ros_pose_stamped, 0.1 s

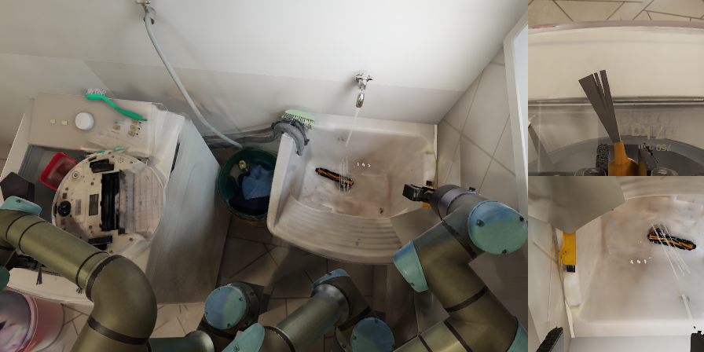R 378 -272 613, 49 1 -87, 0 100 1, 88. L 7 807 456, 5 0 -100, -1 100 0, 23. Camera 72 6 1391, 33 16 -93, 20 -97 -10
right_pose: {position: {x: 0.3775, y: -0.2718, z: 0.6134}, orientation: {x: 0.002, y: 0.967, z: 0.003, w: 0.253}}
right_gripper: {position: 0.0876}
left_pose: {position: {x: 0.0071, y: 0.8074, z: 0.4561}, orientation: {x: -0.006, y: 1.000, z: -0.001, w: 0.027}}
left_gripper: {position: 0.0230}

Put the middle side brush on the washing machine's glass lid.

left_pose: {position: {x: 0.0059, y: 0.7996, z: 0.3990}, orientation: {x: -0.006, y: 1.000, z: -0.002, w: 0.027}}
left_gripper: {position: 0.0000}
